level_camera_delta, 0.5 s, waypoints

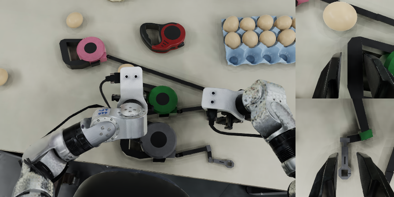R 179 664 193, -30 95 5, 19 0 98, 24. L -33 651 256, -2 73 68, 100 1 1, 29. Camera 685, 0 94 34, 100 0 0

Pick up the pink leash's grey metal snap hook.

R542474504504502494501 L495461514494501499520
